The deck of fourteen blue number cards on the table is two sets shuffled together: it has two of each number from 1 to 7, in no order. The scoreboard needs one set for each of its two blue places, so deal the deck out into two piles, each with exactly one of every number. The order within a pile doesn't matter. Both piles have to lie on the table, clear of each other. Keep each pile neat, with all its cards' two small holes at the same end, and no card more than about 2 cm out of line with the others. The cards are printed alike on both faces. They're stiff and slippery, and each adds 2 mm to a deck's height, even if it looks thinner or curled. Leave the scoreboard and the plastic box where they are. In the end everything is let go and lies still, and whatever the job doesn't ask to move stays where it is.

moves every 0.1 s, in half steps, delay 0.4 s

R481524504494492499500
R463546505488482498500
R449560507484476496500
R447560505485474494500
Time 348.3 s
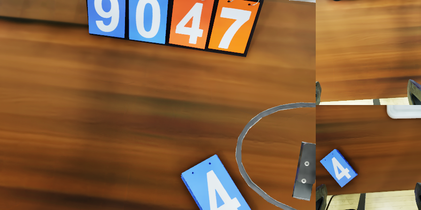C568 R562641285511590542598498479098 L428637310505586551599504484098

R449560506485474494500
R453558504487476494500
R455560506487476494500
R457566507485474494500
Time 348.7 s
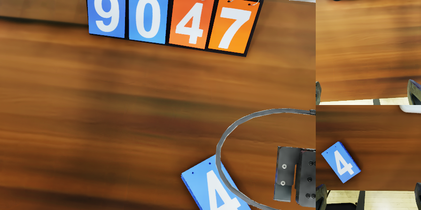C568 R557648286508593537599497487098 L428637310505586551599504484098

R457568507482474496500
R459574507480474495500
R459576507482474496500
R459574505482474496500
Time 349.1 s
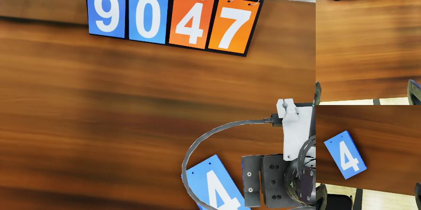C568 R548660287505596529600494503098 L428637310505586551599504484098

R461576503482472496500
R463578503480472495500
R466576502480472495500
R469574502482472496500
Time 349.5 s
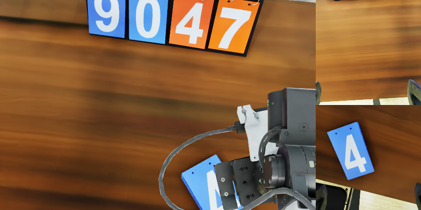C568 R541673288503598520598494518098 L428637310505586551599504484098

R473568503484474496500
R478560501486476496500
R482552500488480496500
R486536500492484497500
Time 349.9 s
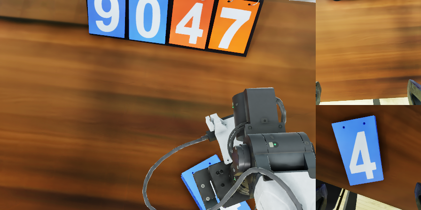C568 R534686289502600510594495532098 L428637310505586551599504484098

R492530499494490497500
R494526499498494500500
R496528498
R496526498
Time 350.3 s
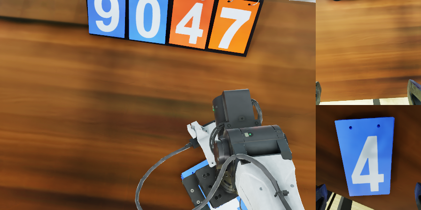C568 R531695289503600503590496543098 L428637310505586551599504484098

R496524498
R496522498
R496520498
R496516498
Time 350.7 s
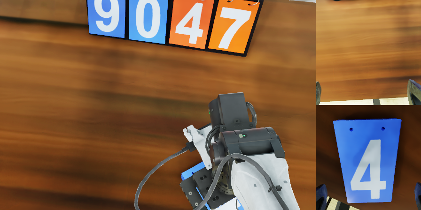C568 R531699289503600503589496545098 L428637310505586551599504484098

R496512498
R496510499
R496508499
R496508499
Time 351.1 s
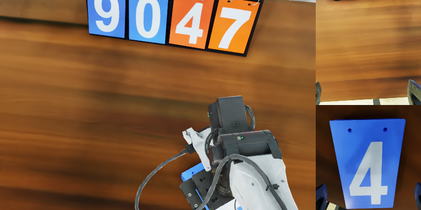C568 R531702289503600502589496545098 L428637310505586551599504484098

R496508499
R496506499
R496506499
R496502499
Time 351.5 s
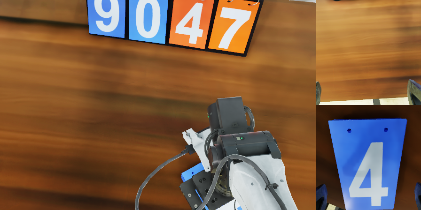C568 R531703289503600502589496545098 L428637310505586551599504484098

hold
hold
hold
hold
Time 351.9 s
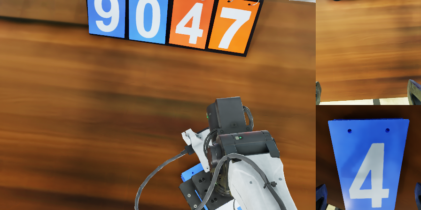C568 R531703289503600502589496546098 L428637310505586551599504484098

R500510500
R502516498
R502520496
R503520494
R502518496
R502518496
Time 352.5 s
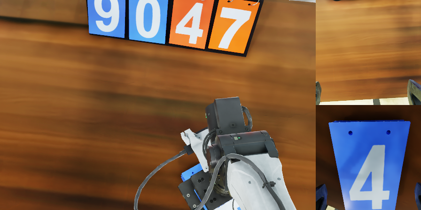C568 R530704289503600502589496546098 L428637310505586551599504484098

R502512498
R502508498
R502504498
R502504500
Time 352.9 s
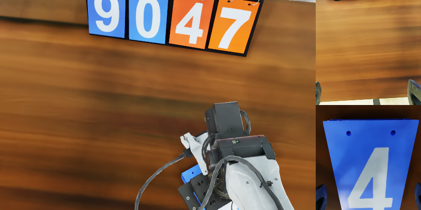C568 R530707289503600502589496546098 L428637310505586551599504484098

hold
hold
hold
hold
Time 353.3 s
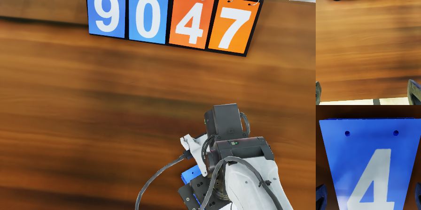C568 R530709289503600502589496546098 L428637310505586551599504484098

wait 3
R500500500500500500469
R500500500500500500469
R500500500500500500485
R500500500500500500494
R500500500500500500494
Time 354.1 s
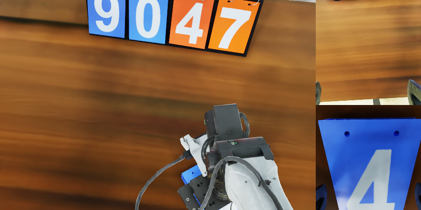C568 R530709289503600502589496546090 L428637310505586551599504484098

R500500500500500500494
R499480506508500501504
R498460514516500502500
R525456521514500502500
R553456529508500501500
R571470541
R575476558504496501500
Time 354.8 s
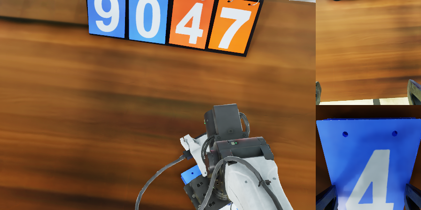C568 R530709289503600502589496546074 L428637310505586551599504484098

R573488558
R573492556500494500500
R570490553500494500500
R564490553500494500500
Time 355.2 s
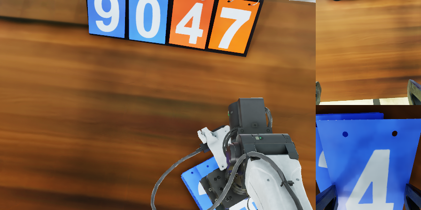C568 R539705292503600504590495544074 L428637310505586551599504484098

R551488545502494498500
R530502532504494499500
R514512520504496499500
R506518515
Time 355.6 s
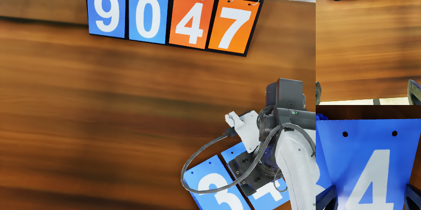C568 R551707299503600501590497544074 L428637310505586551599504484098

R505520509
R502520500
R502520496
R502520496
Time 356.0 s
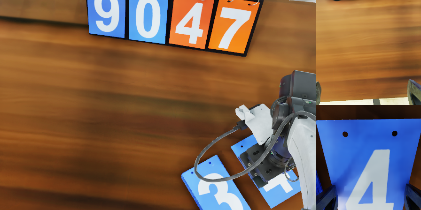C568 R555709303503600501588496546074 L428637310505586551599504484098

R502518498
R502516496
R502510496
R502506496
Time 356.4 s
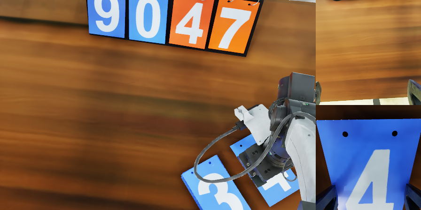C568 R556711303504600502588496547074 L428637310505586551599504484098

R502504498
R502504500
R502504498
R502504498
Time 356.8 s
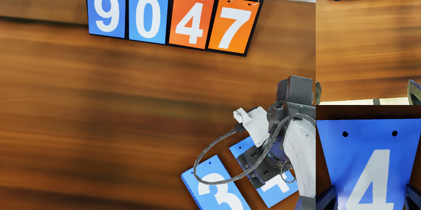C568 R556714303504600502588496547074 L428637310505586551599504484098

R502502498500500500525
R502502498500500500525
R502502498500500500515
hold
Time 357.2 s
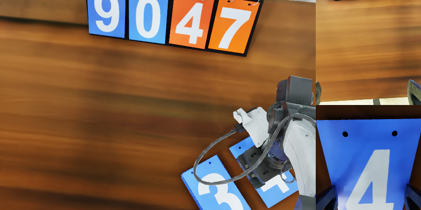C568 R556714303504600502588496547074 L428637310505586551599504484098

hold
hold
hold
hold
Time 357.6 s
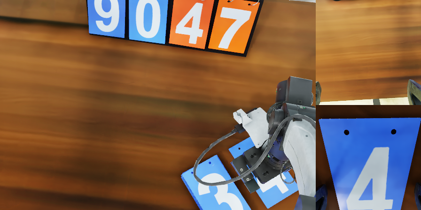C568 R556715303504600502588496547097 L428637310505586551599504484098

R494452497
R489404494
R467402494
R450412510521502497500
R439440500517502496500
R428464477506504499500
R424474462502506500500
R432474465502508500500
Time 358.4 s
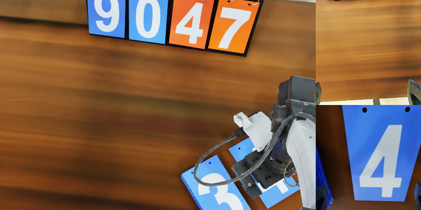C568 R554708299503600497588499547097 L428637310505586551599504484098

R432470467506508499500
R432470467506508499500
R432472465504508501500
R456492478506508501500
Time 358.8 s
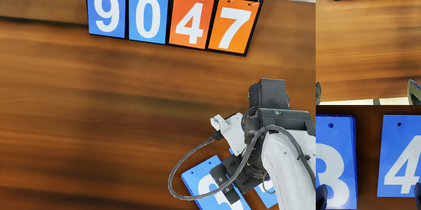C568 R543704295504600499587497549097 L428637310505586551599504484098

R479510489506510501500
R491520495504508501500
R492516499504506501500
R492514501
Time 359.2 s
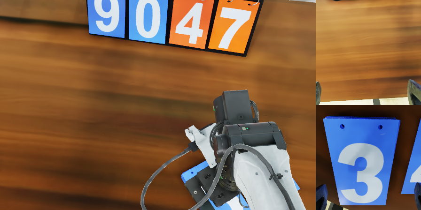C568 R532702290504600499587497549097 L428637310505586551599504484098

R492514499
R492516499
R492516497
R492516497
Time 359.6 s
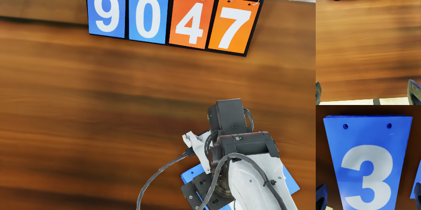C568 R531706289504600501588496547097 L428637310505586551599504484098

R492510499
R492506499
R492502499
R492500499
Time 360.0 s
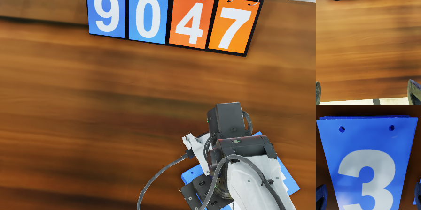C568 R531708289504600501589496546097 L428637310505586551599504484098

R492500499
R492498501
R494498501
R496500499
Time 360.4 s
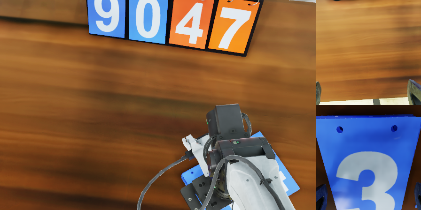C568 R531710289504600501589496546097 L428637310505586551599504484098

hold
hold
hold
hold
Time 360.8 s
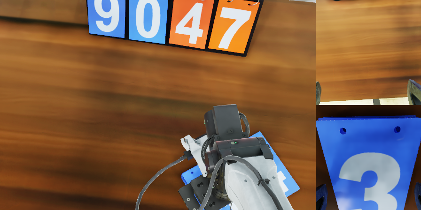C568 R531710288504600501589496546097 L428637310505586551599504484098

R502498496
R505498493
R505496495
R504494499
R504492502
R504492502
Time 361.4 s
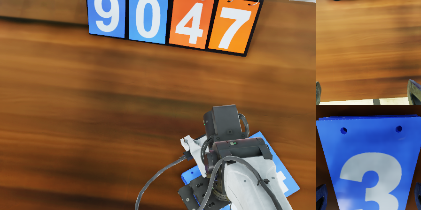C568 R531710288504600500589496545097 L428637310505586551599504484098

R503492504
R503490504
R503490504
R501492504
R502494502
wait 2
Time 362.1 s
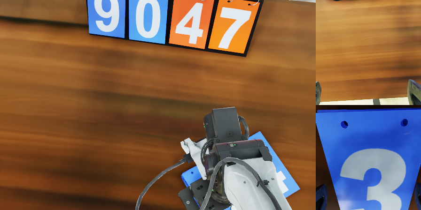C568 R531711287504600500589496545097 L428637310505586551599504484098

hold
hold
R500500500500500500469
R500500500500500500469
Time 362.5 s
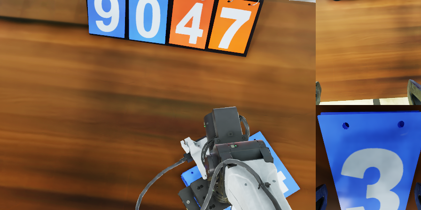C568 R531710287504600501589496546097 L428637310505586551599504484098

R500500500500500500484
R500500500500500500493
R500500500500500500493
R500500500500500500493
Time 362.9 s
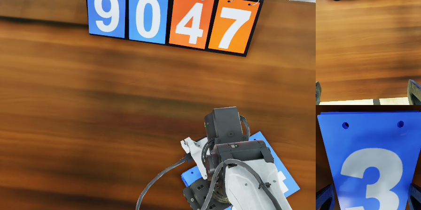C568 R531710287504600501589496546078 L428637310505586551599504484098

R499480508508500501490
R498460514518500502490
R525458521512500502490
R552470523502500500490
R570492535
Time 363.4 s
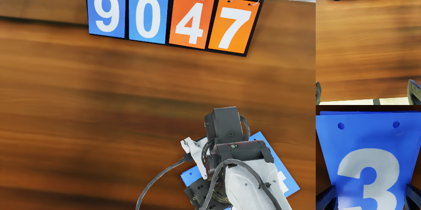C568 R531709288504600501589496546074 L428637310505586551599504484098

R570500551496496499490
R568508553492492501490
R568510551492492501490
R568512551494492501490
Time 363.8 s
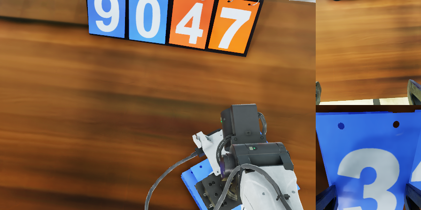C568 R537703290504600507590493543074 L428637310505586551599504484098

R561510546494492501490
R545510538494492501490
R525522527496494499490
R508532517
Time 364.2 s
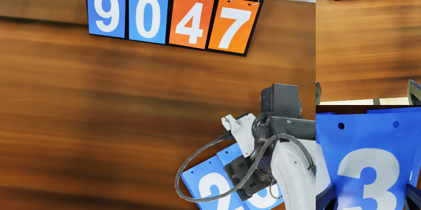C568 R549704297504600504590494543074 L428637310505586551599504484098

R503538510
R499540504
R499542496494498501490
R497542490492498501490
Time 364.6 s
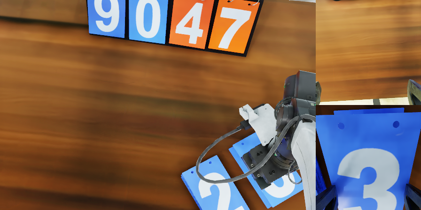C568 R556705301504600502589496544074 L428637310505586551599504484098

R497540490492498501490
R497540490492498501490
R497536490492500501490
R497532490490500503490
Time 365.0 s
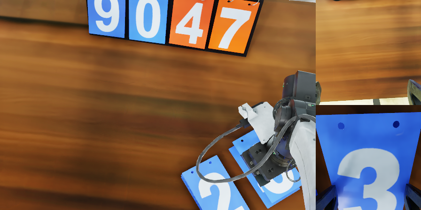C568 R557708304505600505589494545074 L428637310505586551599504484098

R497528492492500501490
R499526494492500501490
R499524494492500501490
R497524492492500501490
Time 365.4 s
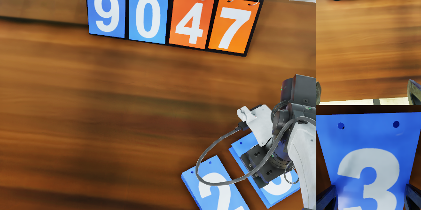C568 R557711303505600505589494546074 L428637310505586551599504484098

R497524494494500501490
R499522494494500501525
R499520494494500501525
R499512494496500501516
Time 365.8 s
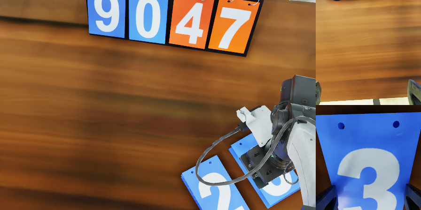C568 R557711303504600504589494546074 L428637310505586551599504484098

R498506498
hold
hold
hold
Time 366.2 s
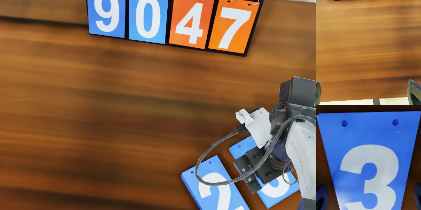C568 R556714303504600501589496546097 L428637310505586551599504484098

R494452497
R489404494
R466404496506500499500
R448416511521500497500
R439442502519500496500
R430464477508504499500
